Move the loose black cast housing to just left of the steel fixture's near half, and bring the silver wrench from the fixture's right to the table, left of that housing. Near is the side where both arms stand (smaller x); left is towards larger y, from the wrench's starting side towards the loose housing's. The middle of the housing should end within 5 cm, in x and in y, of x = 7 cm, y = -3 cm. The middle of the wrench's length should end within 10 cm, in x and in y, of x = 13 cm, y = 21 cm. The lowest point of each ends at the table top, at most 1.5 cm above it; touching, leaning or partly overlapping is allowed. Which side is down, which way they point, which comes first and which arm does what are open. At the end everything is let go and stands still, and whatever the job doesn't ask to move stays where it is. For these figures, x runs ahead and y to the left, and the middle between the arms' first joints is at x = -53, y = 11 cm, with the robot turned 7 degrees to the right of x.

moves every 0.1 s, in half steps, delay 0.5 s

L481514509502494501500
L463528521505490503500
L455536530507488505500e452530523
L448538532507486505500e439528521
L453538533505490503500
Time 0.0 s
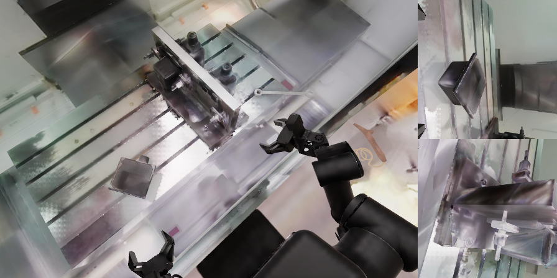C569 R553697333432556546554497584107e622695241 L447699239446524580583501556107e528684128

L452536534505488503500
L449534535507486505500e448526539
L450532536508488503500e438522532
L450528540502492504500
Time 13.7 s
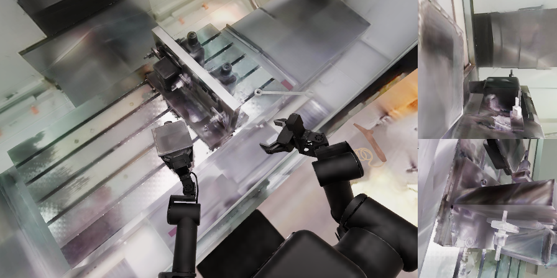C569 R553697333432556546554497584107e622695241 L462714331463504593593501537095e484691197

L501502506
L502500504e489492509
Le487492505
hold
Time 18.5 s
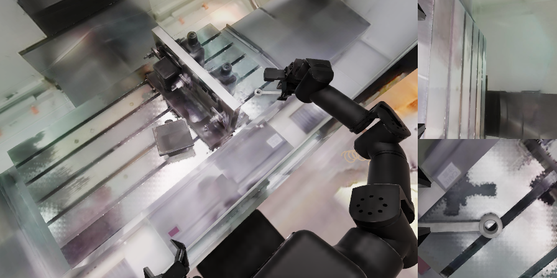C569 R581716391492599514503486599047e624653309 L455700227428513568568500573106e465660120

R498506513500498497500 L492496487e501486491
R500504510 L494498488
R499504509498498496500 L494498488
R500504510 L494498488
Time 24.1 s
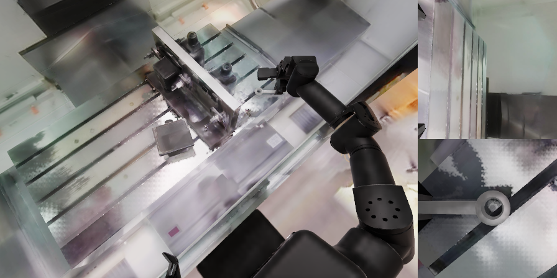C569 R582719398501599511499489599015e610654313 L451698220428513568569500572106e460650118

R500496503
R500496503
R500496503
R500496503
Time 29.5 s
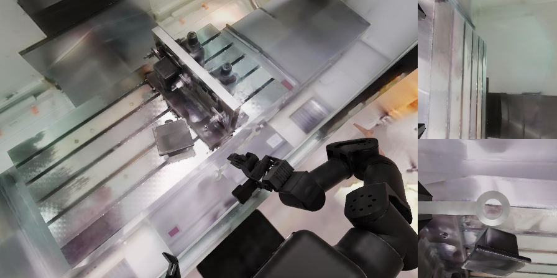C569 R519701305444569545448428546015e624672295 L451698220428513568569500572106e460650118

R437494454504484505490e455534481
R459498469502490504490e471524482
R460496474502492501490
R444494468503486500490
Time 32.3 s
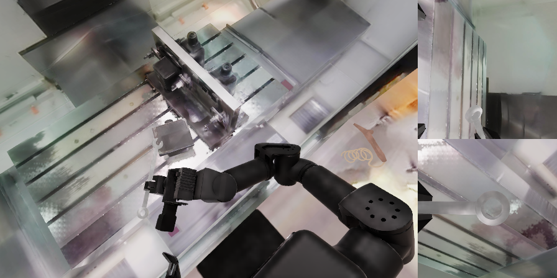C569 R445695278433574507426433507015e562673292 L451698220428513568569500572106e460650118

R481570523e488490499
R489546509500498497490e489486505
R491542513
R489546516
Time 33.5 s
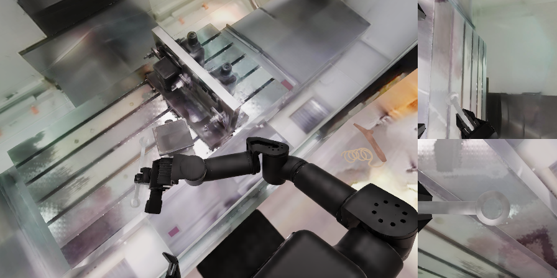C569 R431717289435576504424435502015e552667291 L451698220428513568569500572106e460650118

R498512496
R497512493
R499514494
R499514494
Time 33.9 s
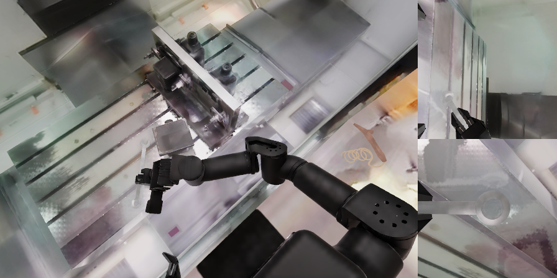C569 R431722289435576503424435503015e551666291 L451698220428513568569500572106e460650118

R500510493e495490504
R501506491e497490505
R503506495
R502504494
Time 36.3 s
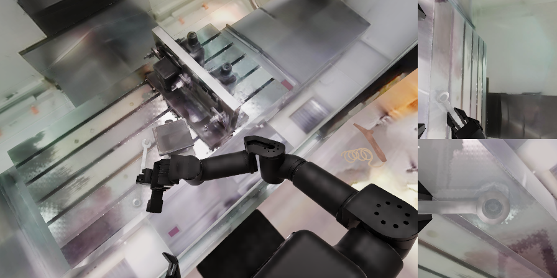C569 R430725289436577502423436503024e550665291 L451698220428513568569500572106e460650118

R554408503502500501511e554480555
R555396502502500504516e554476552
R557394503502500504511
R549406500500500503513
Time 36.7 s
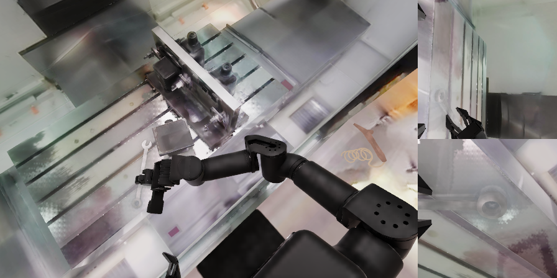C569 R435719288437577502423437502036e555664296 L451698220428513568569500572106e460650118

R541418504500500503508
R521452505500500503505
R504480508
R499496504
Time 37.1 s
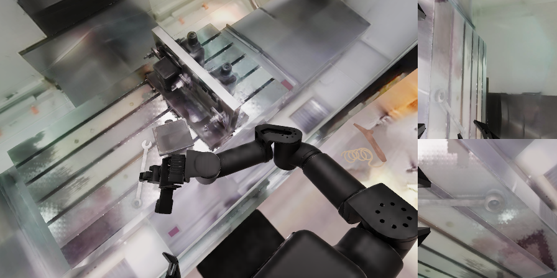C569 R445702287437578502423437502052e563661303 L451698220428513568569500572106e460650118

R499496504
R499496504
R499496504
R499498504
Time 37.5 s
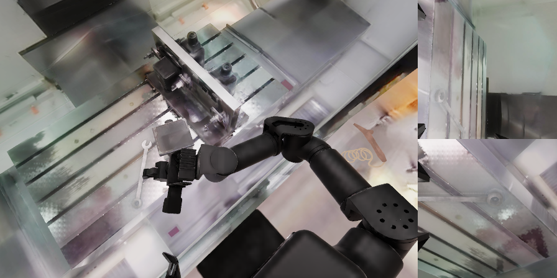C569 R451692287436577502423436502059e568659307 L451698220428513568569500572106e460650118

R499498504
hold
hold
hold
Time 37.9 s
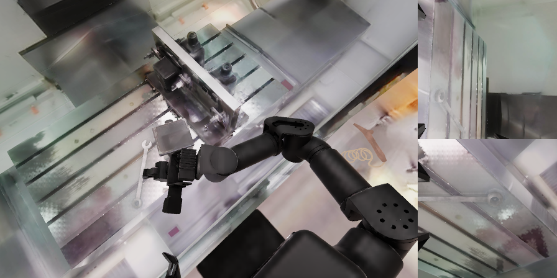C569 R451692287436577502423436502059e568659307 L451698220428513568569500572106e460650118

hold
hold
hold
hold
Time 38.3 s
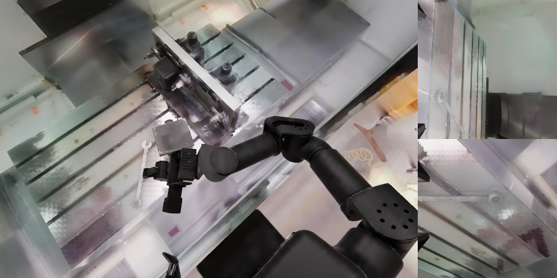C569 R451692287436577502423436502059e568659307 L451698220428513568569500572106e460650118

hold
hold
hold
hold
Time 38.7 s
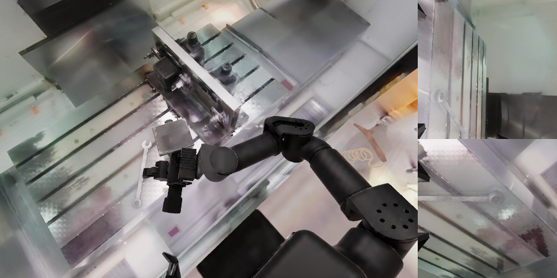C569 R451692287436577502423436502059e568659307 L451698220428513568569500572106e460650118

done
